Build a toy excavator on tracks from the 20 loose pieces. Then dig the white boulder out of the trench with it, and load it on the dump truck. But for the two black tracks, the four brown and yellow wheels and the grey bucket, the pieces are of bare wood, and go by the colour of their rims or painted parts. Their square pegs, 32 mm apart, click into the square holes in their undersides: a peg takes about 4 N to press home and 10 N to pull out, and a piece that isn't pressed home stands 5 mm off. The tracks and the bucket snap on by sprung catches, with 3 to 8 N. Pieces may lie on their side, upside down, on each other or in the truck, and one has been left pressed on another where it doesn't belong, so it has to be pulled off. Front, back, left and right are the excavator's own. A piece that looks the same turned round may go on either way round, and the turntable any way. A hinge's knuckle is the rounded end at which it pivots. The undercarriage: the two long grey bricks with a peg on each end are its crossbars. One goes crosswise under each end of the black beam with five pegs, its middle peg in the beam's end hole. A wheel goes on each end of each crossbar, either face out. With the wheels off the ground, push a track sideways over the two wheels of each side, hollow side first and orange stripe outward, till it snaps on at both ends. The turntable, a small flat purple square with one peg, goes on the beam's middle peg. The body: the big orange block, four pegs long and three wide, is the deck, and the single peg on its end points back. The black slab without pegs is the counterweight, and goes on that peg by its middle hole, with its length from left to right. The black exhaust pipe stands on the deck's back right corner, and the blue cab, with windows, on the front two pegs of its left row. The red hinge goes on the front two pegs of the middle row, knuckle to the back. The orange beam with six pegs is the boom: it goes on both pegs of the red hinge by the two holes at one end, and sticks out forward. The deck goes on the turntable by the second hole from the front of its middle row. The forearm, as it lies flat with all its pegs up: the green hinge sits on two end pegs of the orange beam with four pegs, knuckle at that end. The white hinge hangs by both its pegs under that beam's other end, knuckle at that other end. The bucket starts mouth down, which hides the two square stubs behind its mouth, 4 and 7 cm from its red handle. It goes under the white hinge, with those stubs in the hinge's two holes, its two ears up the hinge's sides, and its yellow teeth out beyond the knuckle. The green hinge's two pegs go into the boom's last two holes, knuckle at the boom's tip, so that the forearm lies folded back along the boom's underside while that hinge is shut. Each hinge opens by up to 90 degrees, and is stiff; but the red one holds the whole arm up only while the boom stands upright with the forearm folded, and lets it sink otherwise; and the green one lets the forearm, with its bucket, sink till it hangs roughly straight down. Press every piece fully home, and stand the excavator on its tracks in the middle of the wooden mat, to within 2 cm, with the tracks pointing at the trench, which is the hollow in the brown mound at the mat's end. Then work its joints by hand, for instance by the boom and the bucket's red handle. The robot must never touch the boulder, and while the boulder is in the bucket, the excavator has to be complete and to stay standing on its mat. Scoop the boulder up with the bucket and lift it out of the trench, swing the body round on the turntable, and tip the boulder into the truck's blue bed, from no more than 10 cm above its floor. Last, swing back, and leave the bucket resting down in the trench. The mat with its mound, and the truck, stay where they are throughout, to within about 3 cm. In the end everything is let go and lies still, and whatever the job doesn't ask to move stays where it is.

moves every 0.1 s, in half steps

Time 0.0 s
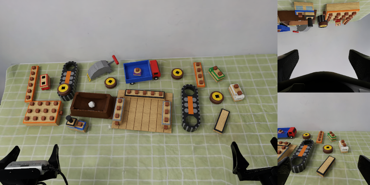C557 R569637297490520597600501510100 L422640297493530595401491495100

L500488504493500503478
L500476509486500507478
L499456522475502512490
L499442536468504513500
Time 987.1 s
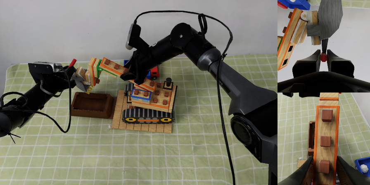C557 R482631352425566507513504599033 L436634362536529589407522531011

R485476487511488504500 L491502495497492495500
R486476489509492505500 L494502501496496497500
R489478490506494504500 L494502505
R489480492504496505500 L494502507
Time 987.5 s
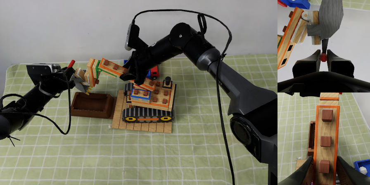C557 R481630352425566507510502599033 L436634361535529589407524529011

R491482491 L496502506
R491484491 L496502506
R493486490 L496500506
R496488491 L498500505
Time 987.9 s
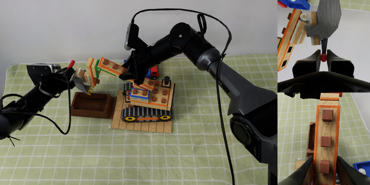C557 R481630352425565507509500600033 L436634361535530589407524528011

R496488491 L499498507
R496490491 L499498507
R496490491 L498498505
R496490491 L495498503500498500500
R496490491500500500500 L494498501499498498500
R497490488 L492500493497496495500
R497490488498502501500 L490500489497494493500
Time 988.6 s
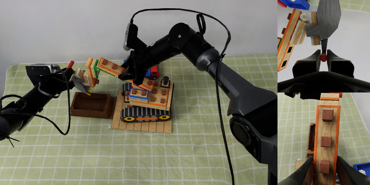C557 R480630352425565507509499600033 L435634360534530589407526527011

R497492488 L488502484496492491500
R499494489 L484502481495490489500
R501494493496506502500 L483504477495488489500
R503494496496508502500 L480504476494488487500
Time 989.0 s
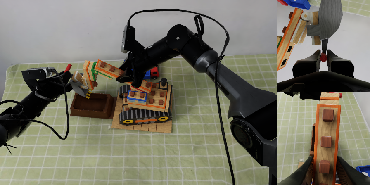C557 R479629349425565506506499600033 L434634356532530590408531523011

R504494500496510500500 L478506477494486487500
R506494504494512501500 L479506479492488488500
R508496507495514503500 L482506484494490492500
R511496510495514503500 L482506486495490494500
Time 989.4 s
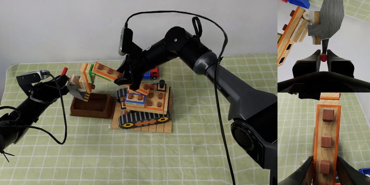C557 R477629347424565505505498600033 L432634353529530591408536517011

R513496514495516503500 L485508487495492494500
R514496516494516501500 L485508487495492494500
R513496518494516501500 L485508487495492494500
R514498520494516501500 L486508489495492494500
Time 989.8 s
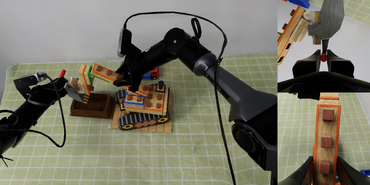C557 R477629346424565505505498600033 L431634351527530591409539514011

R516498521494518501500 L488508493496494495500
R518498525494518501500 L489508496496496497500
R519498526494518501500 L491508500
R518498525494516501500 L491508500
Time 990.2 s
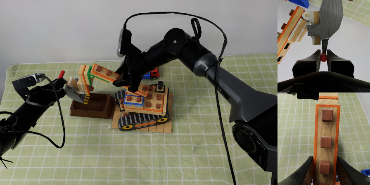C557 R476628345424565505506499600033 L430634350526530592409541513011

R517500523496514502500 L493508499
R514502520498512501500 L493508499
R510504517498508501500 L496506500
R508504516498506501500 L496506500
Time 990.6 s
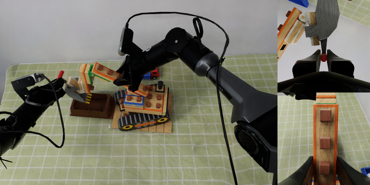C557 R477628345424565506508501600032 L429634350526530592410541512011

R507504514 L497506499
R506504513 L498506501
R505504511 L500506500
R505504511 L500504500
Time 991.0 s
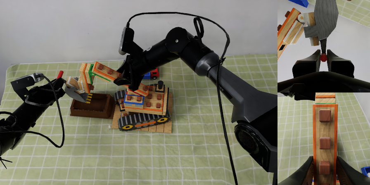C557 R477628346424565506510502600032 L429634350525531592410541511012

R504504509 L500504500
R504504509
R502504508
R501504506
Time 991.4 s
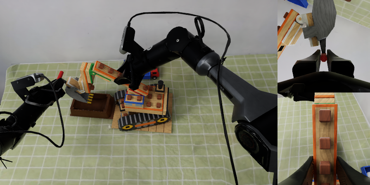C557 R478627346424564506510502599031 L429634350525531592410541511012

R501506506
R500506504
R500504504
R501504502
R501504502
R501504502
R501504502
R501504502
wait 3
R498506501 L500504500
R498508501 L501508502
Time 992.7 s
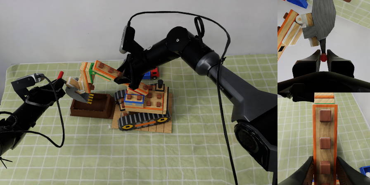C557 R478627347424564507510502599031 L429635350525532591409541511012

R495510503498502501500 L501514502501502502500
R492514502 L501518502
R487518501 L502524504
R486524502 L504530503503502501500
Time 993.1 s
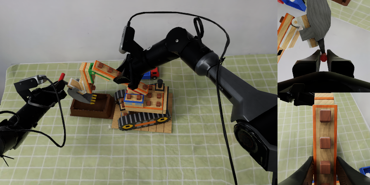C557 R477628347423564508511502599031 L429638351525532591409540511012

R483528501 L504532503
R483530501499502498500 L504532503504502503500
R483530501 L503528501
R485532500 L503522501
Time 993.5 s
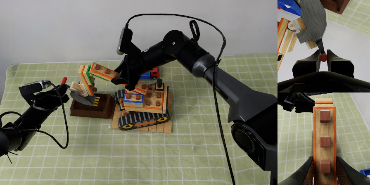C557 R475629348423563509512501599031 L428645351525533591408538511011

R488530499 L503516501
R491528500 L504506500
R491528500 L504506500
R490530498 L504508500504502500500
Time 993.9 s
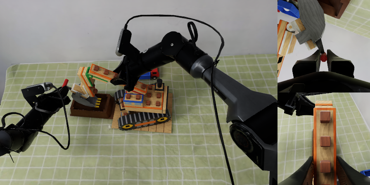C557 R474630348423563509512501599031 L428648351526533591408538512012

R490530498 L503508501
R491530500 L504506500
R490530498 L504504498
R493530499
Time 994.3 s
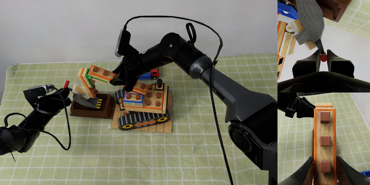C557 R474631348423563509512501599031 L428650351526533591408537512012

R493528499 L504496498
R495526498 L504494498
R495526498 L504494498
R495524498 L502494499
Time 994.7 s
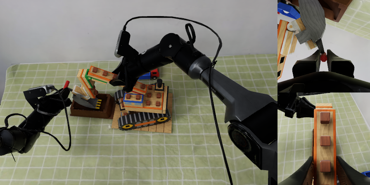C557 R473631348423563509512501599031 L428650351526533591408538513012

R496524500 L502496499
R497522499
R499518498
R502512499
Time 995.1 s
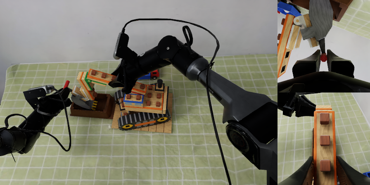C557 R472633348423563509512501599031 L428649351526532591408538513012

R504508500
R504506498
R504504498
R504504498 L500500500498500501514
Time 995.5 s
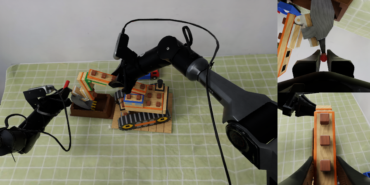C557 R472634348423563509512501599031 L428649351526532591408538513014

R504504498 L500500500498500501513
R502504499 L500500500500500500507
R502504499
R502504499
R502504499
R502504499 L498498496
R502504499 L498498492
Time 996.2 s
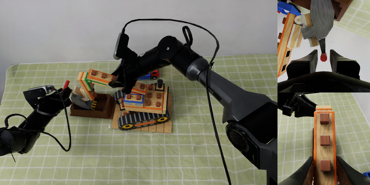C557 R472634348423563509513501599031 L428649351526532591408538513024

R502504499 L494494483
L493494475
L492490468
L492488464
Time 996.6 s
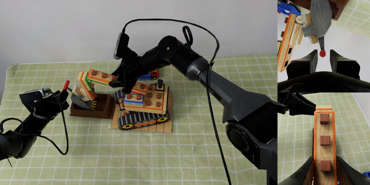C557 R472634348423563509513501599031 L427648347526532591408537513024

L506496455497502499500
L520504449496504500500
L538514440493508499500
L552518436491510500500
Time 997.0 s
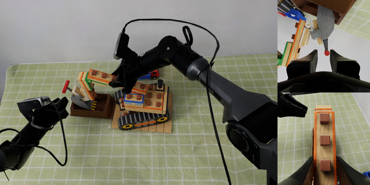C557 R473634348423563509513501599031 L430648339527533590408538514024

L553518442491510500500
L558522444489510501476
L557524447487506501476
L556524450487506501491
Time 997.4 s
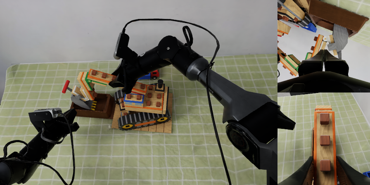C557 R473634348423563509513501599031 L439650330533537587409539518000

L557528451487506501500
L560532454486506502500
L547528465488504503500
L547530469488504503500
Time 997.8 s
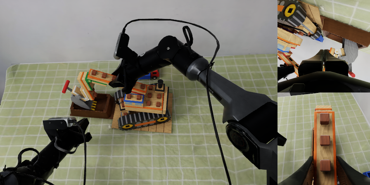C557 R473634348423563509513501599031 L450654322537543582410539520000

L554534468487506501500
L565540470487508501500
L567548473484508503500
L555542481486504504500
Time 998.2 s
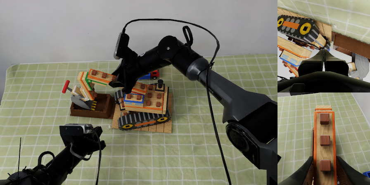C557 R473634348423563509513501599031 L461660317541550577411540522000

L558538491490504502500
L563536497492506502500
L563532502494506501500
L547524502496506500500
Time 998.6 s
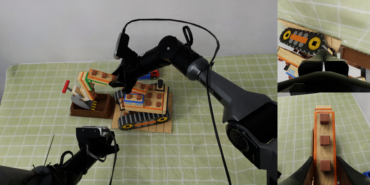C557 R473634348423563509513501599031 L471666316543554572411540523000

L537520505496504500500
L534518506496504500500
L534518506
L529516506496502500500
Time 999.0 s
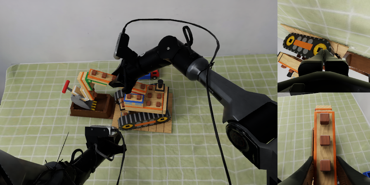C557 R473634348423563509513501599031 L475669316544556570412539525000

L522514505
L519512507
L518514505496502500500
L519512507
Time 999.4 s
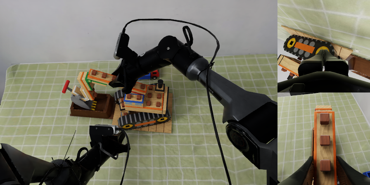C557 R473634348423563509513501599031 L478670317545556570412540525000

L519512507
L514512502
L511512499
L508508498
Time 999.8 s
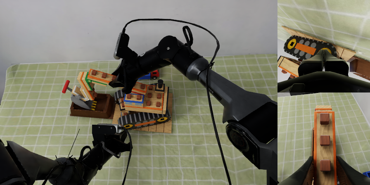C557 R473634348423563509513501599031 L480671318545556569412540525000

L504508500
L504506500
L504506500
L504504500
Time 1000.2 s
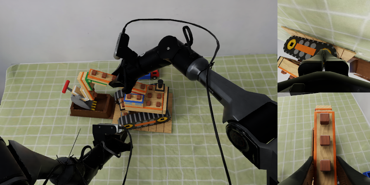C557 R473634348423563509513501599031 L480671318545557569412540525000

L504504498
L501504497
hold
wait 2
R500496500 L499500507498502501500
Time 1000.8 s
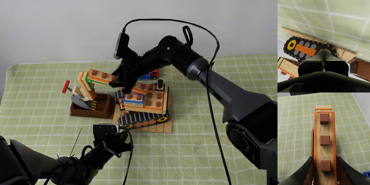C557 R473634348423563509513501599031 L480672318545557568412540525000

R500494500 L498502514
R499494498 L498500519
R500494500 L498498519
R500494500 L492498517
